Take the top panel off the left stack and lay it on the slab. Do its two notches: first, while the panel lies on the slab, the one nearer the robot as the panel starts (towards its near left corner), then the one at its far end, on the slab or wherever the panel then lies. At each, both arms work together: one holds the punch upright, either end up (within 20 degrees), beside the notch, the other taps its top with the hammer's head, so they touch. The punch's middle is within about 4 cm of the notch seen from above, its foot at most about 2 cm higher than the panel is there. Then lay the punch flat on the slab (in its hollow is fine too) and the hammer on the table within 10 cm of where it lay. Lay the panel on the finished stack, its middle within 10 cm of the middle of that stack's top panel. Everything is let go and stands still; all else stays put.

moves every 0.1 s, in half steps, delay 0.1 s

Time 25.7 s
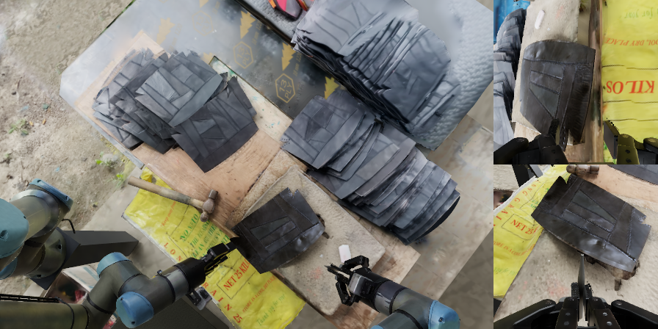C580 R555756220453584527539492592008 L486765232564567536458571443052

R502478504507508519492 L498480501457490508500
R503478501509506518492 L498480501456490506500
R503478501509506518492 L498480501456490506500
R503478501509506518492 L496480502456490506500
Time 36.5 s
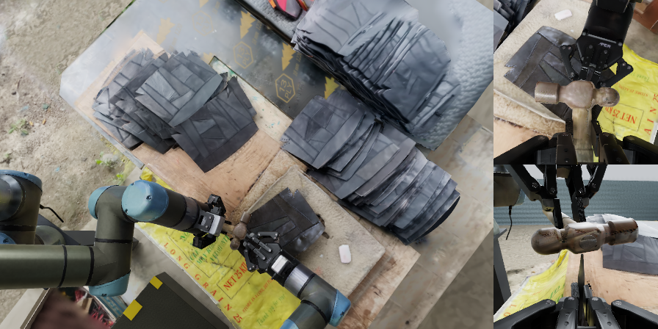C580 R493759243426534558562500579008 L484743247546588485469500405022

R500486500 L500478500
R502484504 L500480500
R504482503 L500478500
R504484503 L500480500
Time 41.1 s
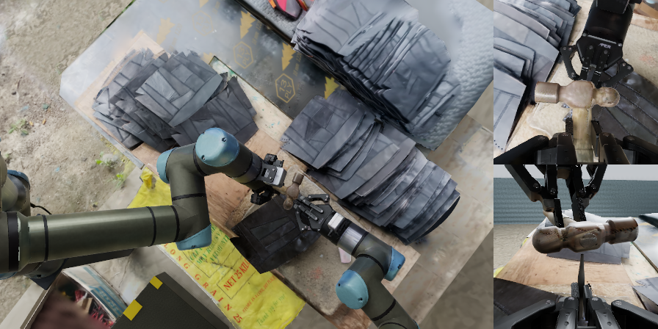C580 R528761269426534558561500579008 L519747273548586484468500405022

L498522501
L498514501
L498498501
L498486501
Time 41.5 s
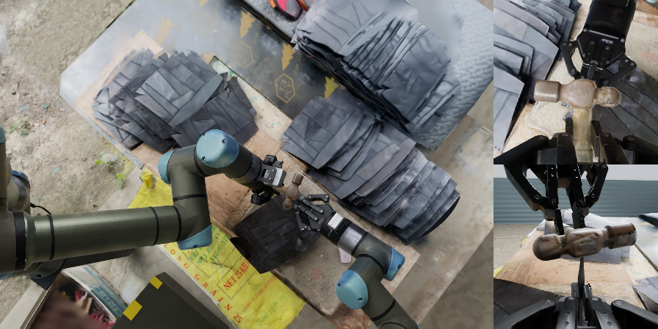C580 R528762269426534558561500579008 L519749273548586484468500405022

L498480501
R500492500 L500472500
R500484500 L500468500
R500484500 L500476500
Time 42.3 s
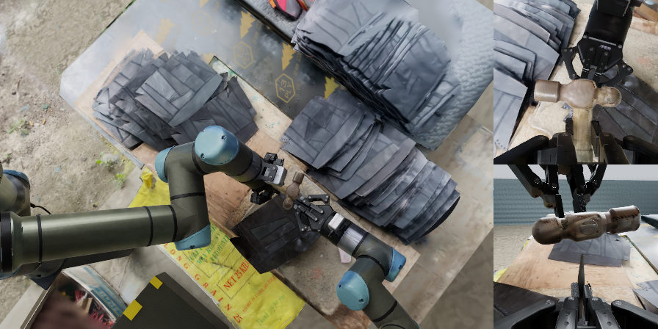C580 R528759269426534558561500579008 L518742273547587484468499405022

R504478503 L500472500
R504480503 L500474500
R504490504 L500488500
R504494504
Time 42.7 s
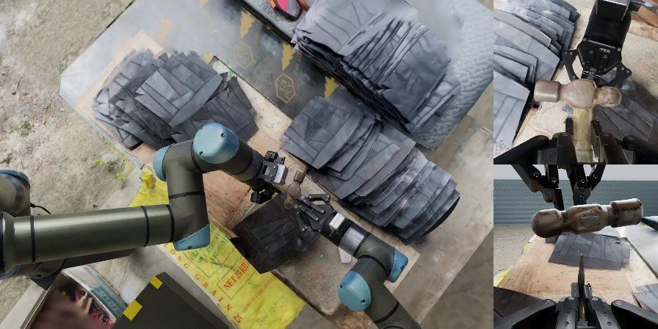C580 R528756268426534558561501579007 L519738273547587484468499405022

R504496504
R504496503
R504496503
R502496504
R501496502
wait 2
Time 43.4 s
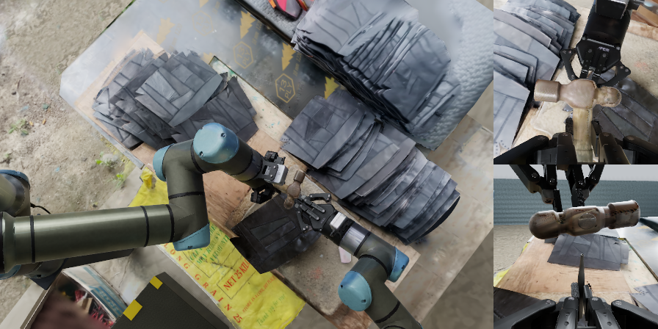C580 R528756269426534558561500579007 L519738273547587484468499405022

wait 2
L487510500501500502490
L451534500501498506490
L401570498501498515490
L357596496501496520490
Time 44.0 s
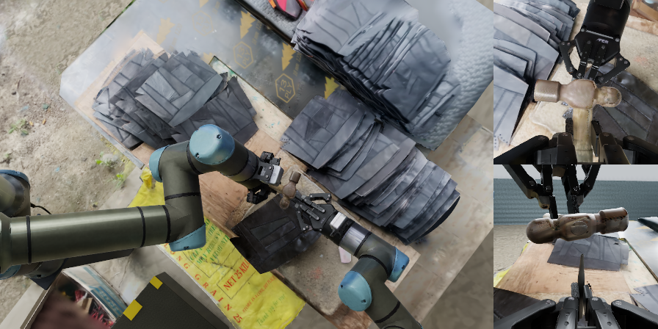C580 R528756269426534558562500579007 L513742273545588484469499405022

L326610493501496524490
L312610492501496524490
L316602490501496524490
L346580492500496518490
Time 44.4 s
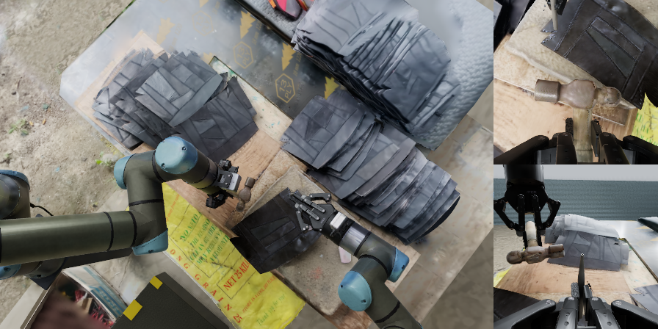C580 R528756269426534558561500579007 L482761272532594486472495404022

L398550493499498512490
L453522497
L488506499
hold
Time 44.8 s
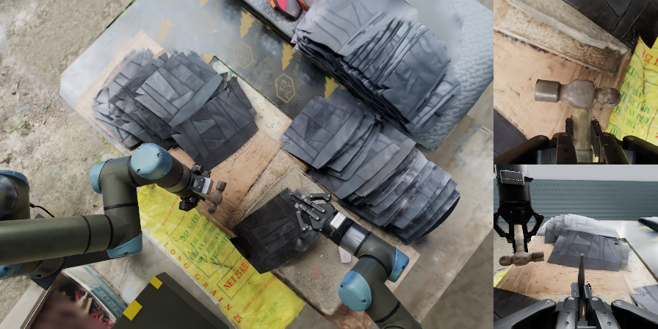C580 R528756269426534558561500579007 L466769271526595486473493404022

hold
L497504499
L497504499
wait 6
R508500489497500499492
R526500462493500490492
R553498424485500479492
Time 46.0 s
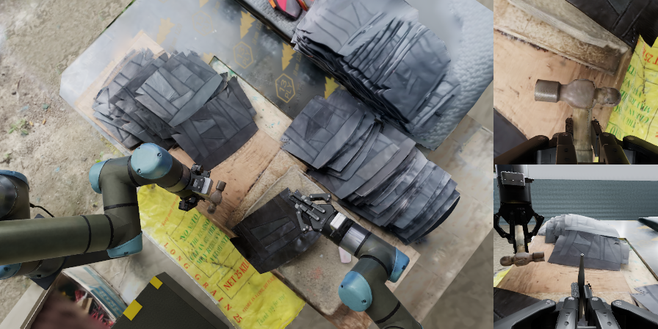C580 R529756268426535557561500579007 L465769271526596486473493404022

R573496383478500469492
R583496353470500463492
R581496332468500463492
R574496326464500464492
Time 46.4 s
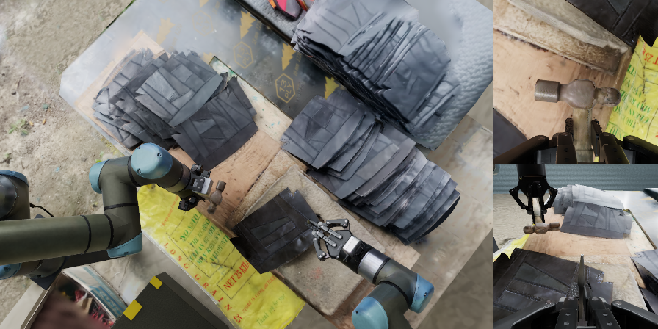C580 R542755246435557550561500579007 L465769271526596486473493404022

R559496336467500470492
R542496365472500476492
R525498411482500487492
R511500459490500494492
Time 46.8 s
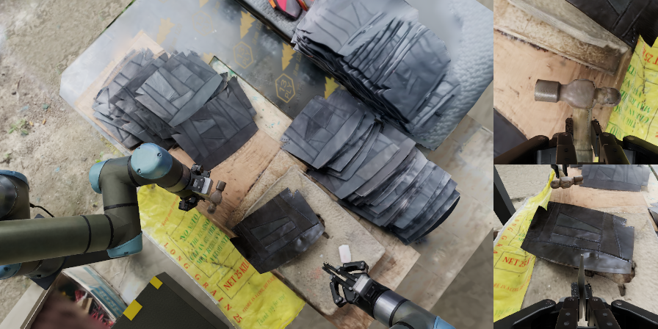C580 R552754219447577537561504579007 L465769271526596486473493404022

R502502490
hold
hold
hold
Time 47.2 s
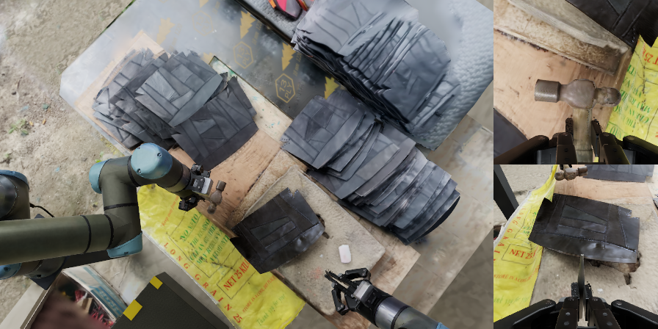C580 R553754216449578535561505579007 L465769271526596486473493404022

hold
L500510500
L500522500
L500530500
L500530500
L500530500
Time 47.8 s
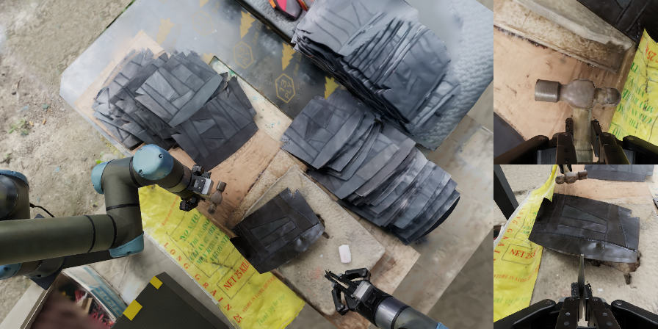C580 R553754215449578535561505579007 L465773271526595486473493404022

L500530500
L500530500
L500528500
L500524500
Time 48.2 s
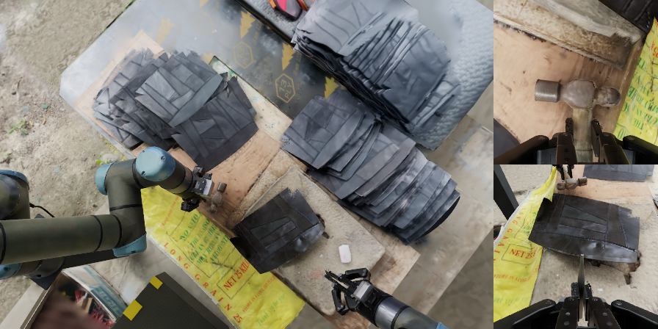C580 R553754215449578535561505579007 L465779271526595486473493404022

L500518500
L500510500500500500517
L500502500500500500517
L500494500500500500517
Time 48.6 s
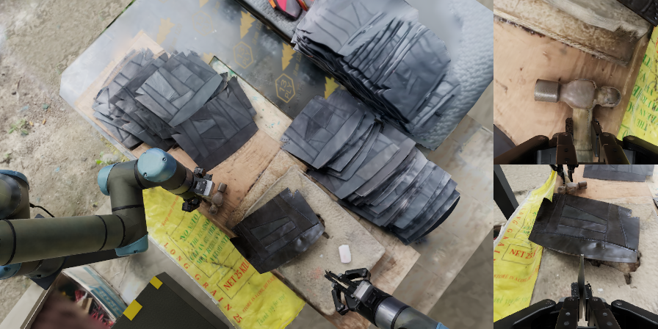C580 R553754215449578535561505579007 L465781271526595486473493404026

L500490500501500502509
L500480500
L500472500
L502468499502500499500
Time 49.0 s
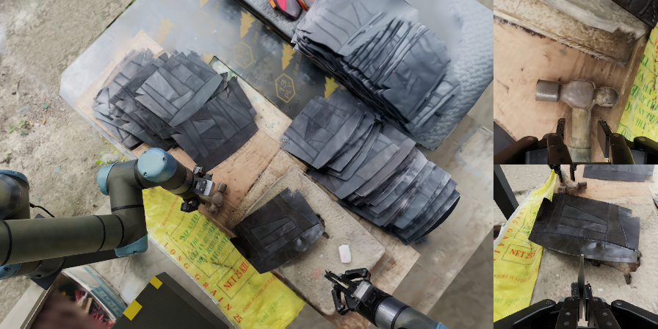C580 R553754215449578535561505579007 L465779271525596486473493404039

L502468499505502497500
L504472498513504494500
L503472496519508493500
L504474496529512490500
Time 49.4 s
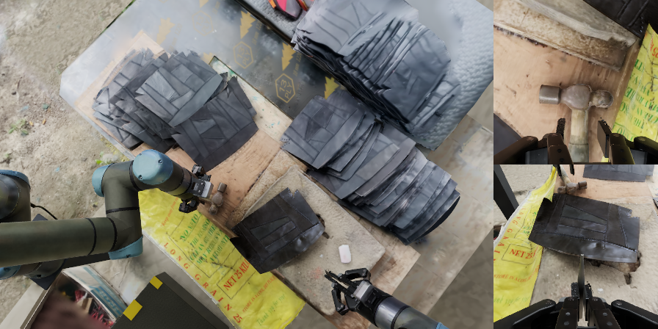C580 R553754215449578535561505579007 L465774271527596490471499404039

L506474495532514488500
L506476495536514486500
L506476495536514486500
L506474495537516488500
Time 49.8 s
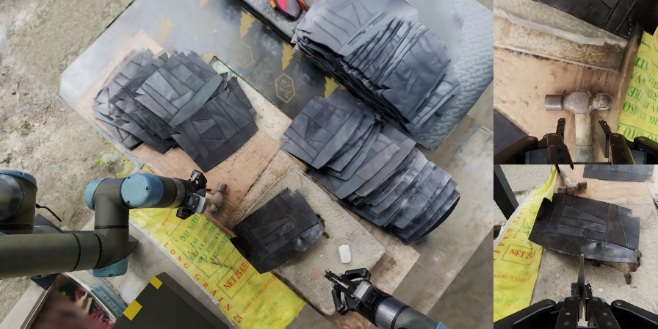C580 R553754215449578535561505579007 L466770270534594507464520409039

L507474496537516488500
L505482497523510493500
L502494499511504495500
hold
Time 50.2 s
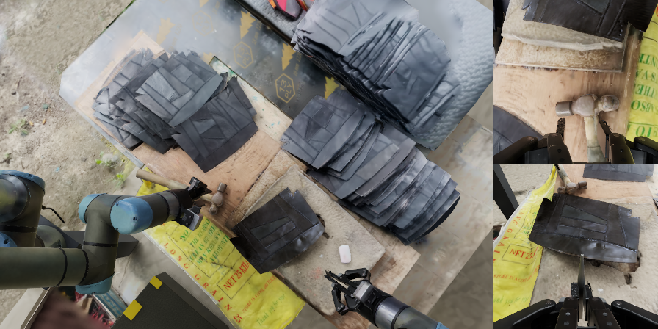C580 R553754215449578535561505579007 L467766269541588522459539418039

hold
hold
hold
L505502493503500501500
L518506473512504501500
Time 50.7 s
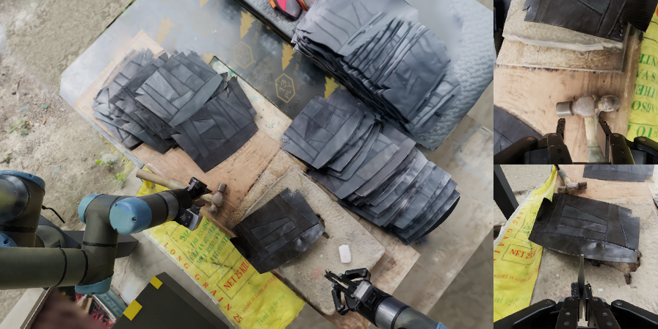C580 R553754215449578535561505579007 L467766269542588522459540418039

L533510445522508500500
L548510418532512497500
L554504394539514494500
L557496377543518487500
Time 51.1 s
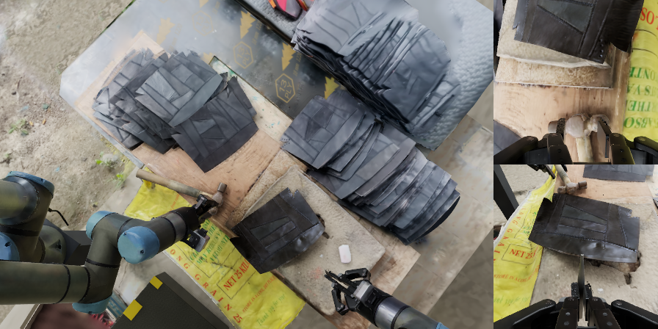C580 R553754215449578535561505579007 L474768258544584533455552427039

L550486367542520481500
L539480373537520479500
L526478391529516481500
L515484428518510487500
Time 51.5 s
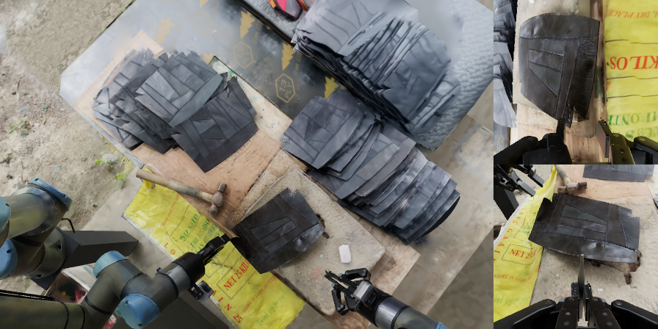C580 R553754215449578535561505579007 L482765235557568546455573449039

L507492465507504492500
L501498493
hold
hold
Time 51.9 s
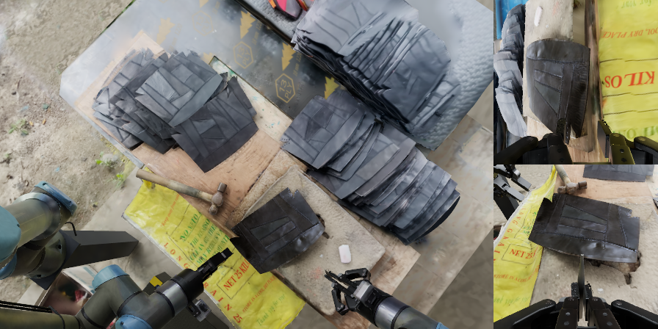C580 R553754215449578535561505579007 L484764229562563548457578454039

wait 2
R502508499490500489492 L503506501510504497500
R503518496479500477492 L506512504520508495500
R501524497470500468492 L508518503525512492500
R501524497469500466492 L507518505525510492500
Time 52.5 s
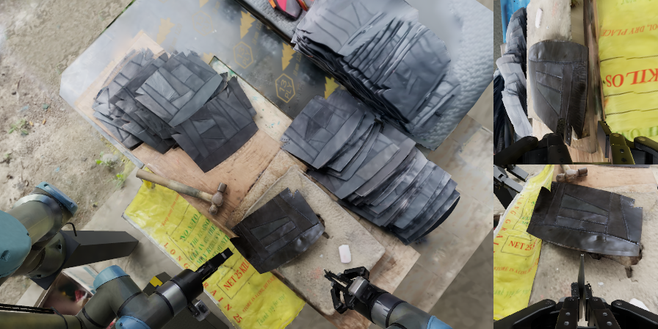C580 R553756215456585528562506578007 L484765229565557550458582461039

R502524499470498468492 L506518504525510492500
R504524498470498468492 L507518505525510492500
R504524498470498468492 L509518504523510493500
R504522498470500468492 L509518504521508494500
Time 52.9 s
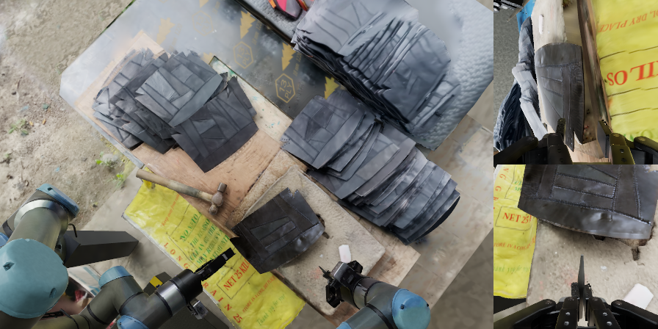C580 R553761215475596510563508578007 L486768230571545554460589477039

R504522498470500468492 L512514505518506495500
R504522498470500468492 L512510505513506495500
R505520502469498466492 L513508509508504498500
R505518502469498466492 L513506509505504497500
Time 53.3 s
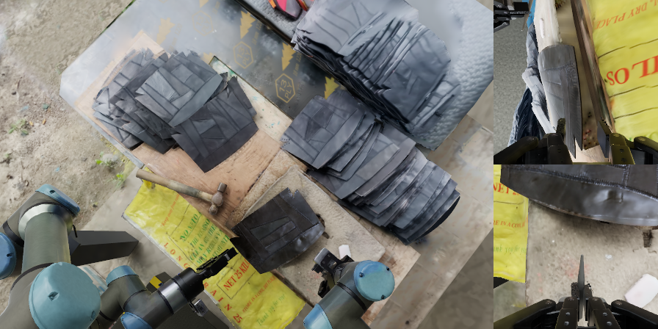C580 R554766214495599490564511576007 L488770231575537555463592488039

R505518502472500467492 L517504512
R505518502473500469492 L517504512
R505522502481500476492 L517504512
R504524504487498484492 L517504512
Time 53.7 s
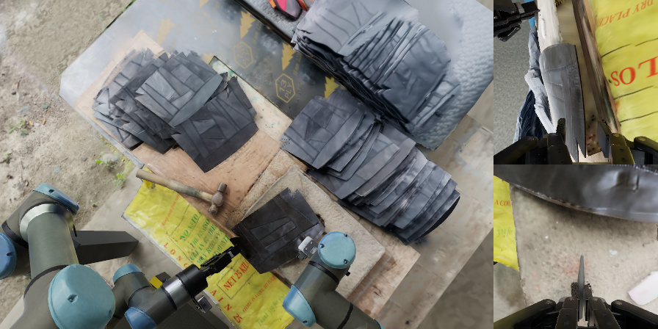C580 R554770213515595472566511574007 L491771233576536555463593490039

R504524503496500493492 L517502512
R500522500 L517502512
R499512498500500500518 L510502506501500502462
R500504500500500500518 L505502502501500502462
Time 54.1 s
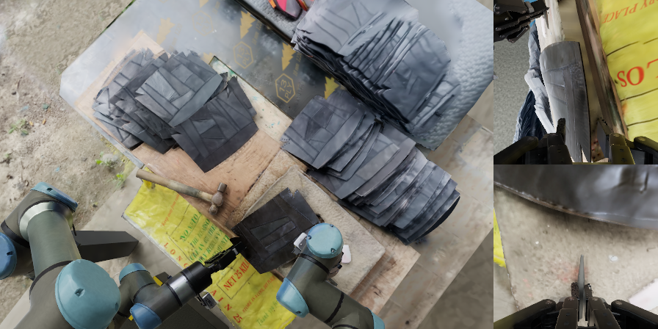C580 R555773214520593469566510574007 L494771235576536555463593490038

R500500500498500501518 L500502500500500500463
R500500500500500500508 L500500500499500498480
L501500502500500500489
R502498504 L501500502501500502490
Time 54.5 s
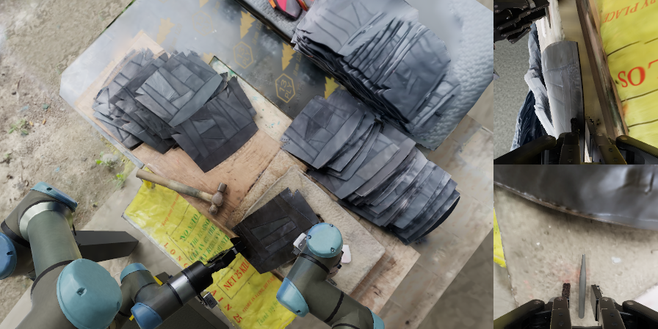C580 R554774213519593469566511574025 L494771235576536555463593490011

L500500500500500500490
hold
hold
hold
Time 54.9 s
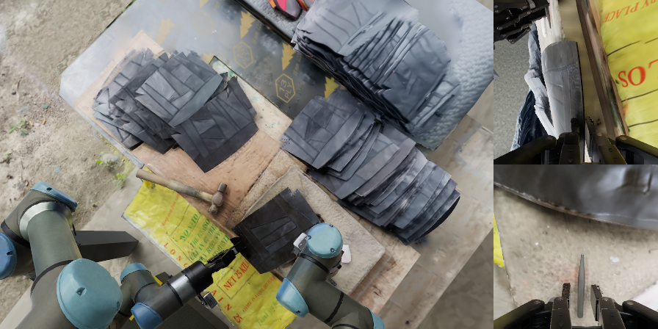C580 R554774214520593469566511574025 L494771235576536555463593490010

hold
R500488500 L500492500503500496490
R500476500 L500486500504500494490
R504468498500500500540 L502480499505500493490
R508468498500500500540 L502480499505502493491
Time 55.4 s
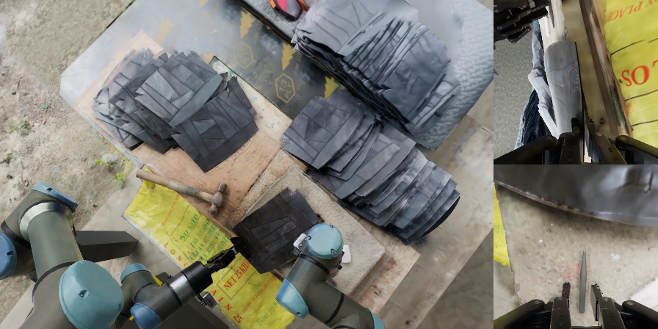C580 R554772213520593469566511574027 L494769235577533555465593492010

R513470494500500500540 L502478499506502490491
R516472492500500500540 L500480500506502490492
R519474488500500500536 L503480501506500490492
R519474488500502500524 L504480503506502490493
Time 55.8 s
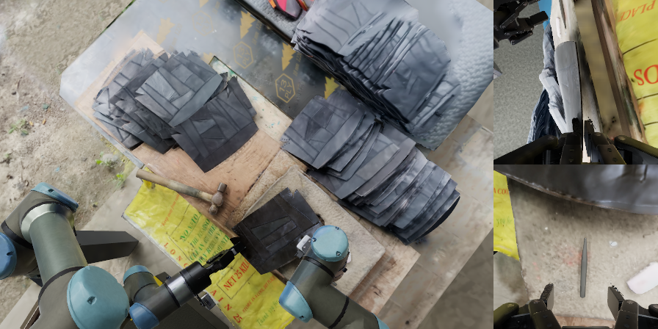C580 R556767212519593469566511574069 L494766235579527556471596496008

R518474487500502500513 L504482504506502490493
R518474487 L504482504506502490494
R517478489 L505486506506500490494
R514482493 L507488505505500493494
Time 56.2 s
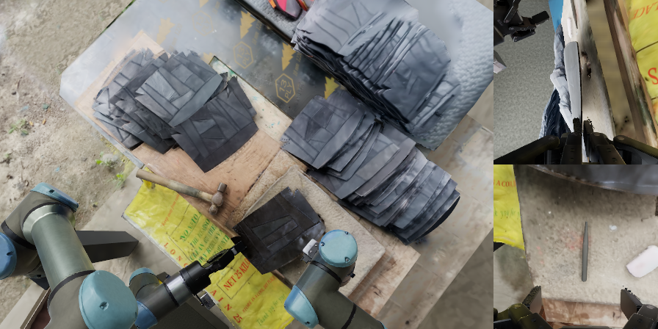C580 R559762209519593468566512574087 L495762236581519555477597500006

R513486494 L505492506504500494495
R511486495 L504492504504500496495
R511488495 L504494504504500494495
R509488496 L504494504
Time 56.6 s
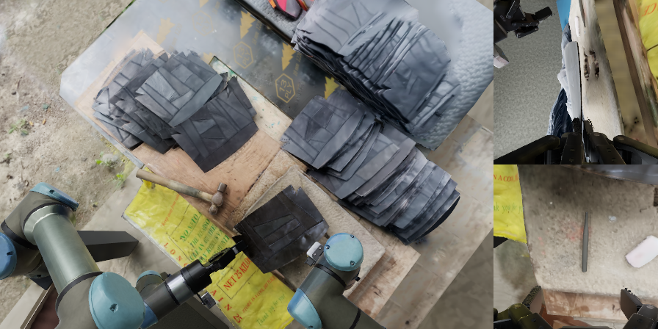C580 R560760208519593469566512574087 L496761236582515556480598503006

R509490496 L504496504502500495495
R507490496 L502496504
R508492498 L504496503503502496495
R507492496 L502496504
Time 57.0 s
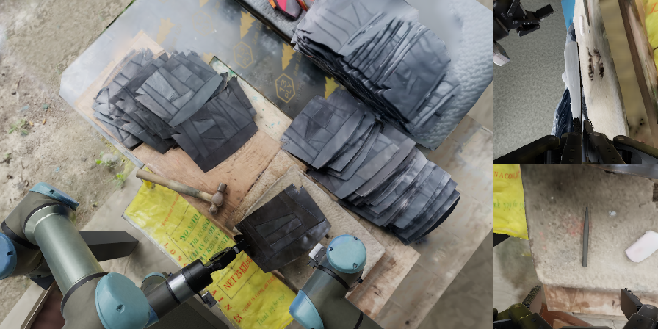C580 R561758207519593469566512574087 L497760237582512556483598504006

R508492498 L504496503503500496495
R505492497 L502498504
R505494497 L502498504
R505494497 L502498504501500497495
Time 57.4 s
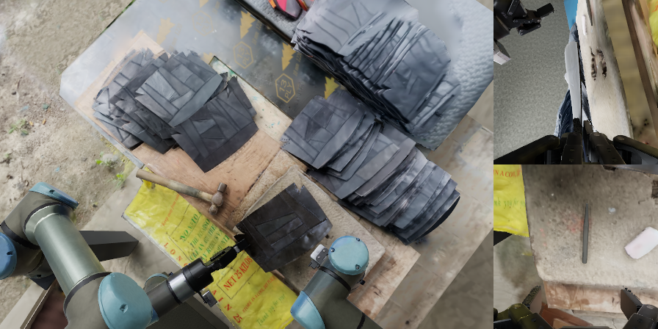C580 R562757207519593469566512574087 L497759237582510556485599506006

R505496497 L501496502
R505494497 L501496502
R505494497 L501498502501500497495
R506494499 L503496501
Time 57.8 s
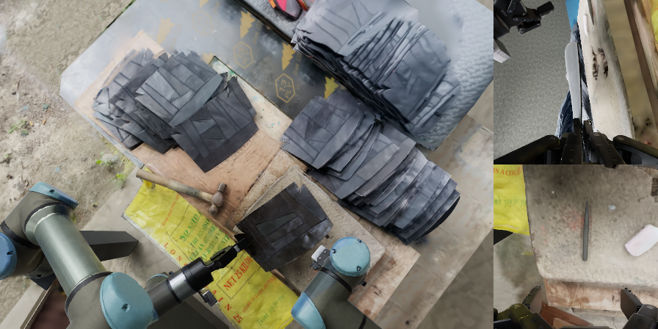C580 R563757206519593469566512574087 L497759238583509556486599506006

R506494499 L504496503
R506494499 L502496504502500499495
R505494497 L502496504
R505494497 L501496502503502496495
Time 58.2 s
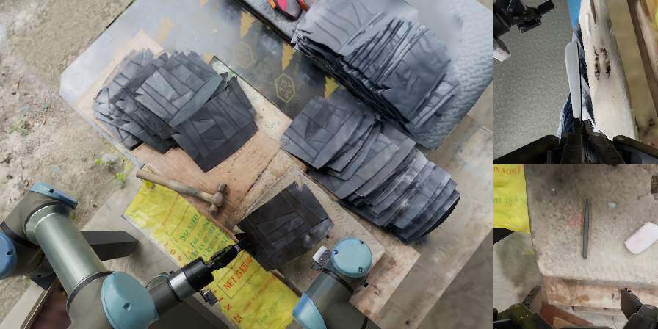C580 R563756206519593469566512574087 L498758238583507556487599507006

R504494500
R504496500
R503498501
hold
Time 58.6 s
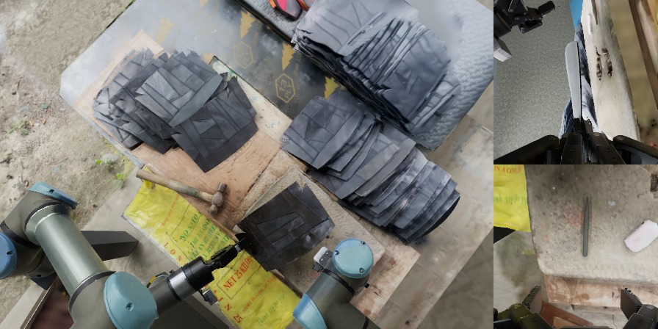C580 R564755205519593469566512574087 L498758238583506555488599508006

hold
hold
hold
hold
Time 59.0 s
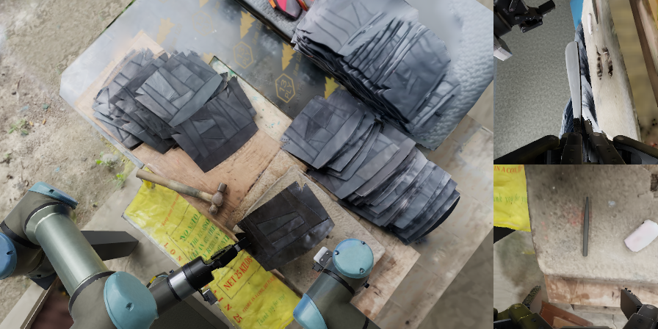C580 R564755205519593469566512574087 L498758238583506555488599508006

hold
L512498510497498499495
L539492538493498499495
L576482580487496500495
L605468629481496498495
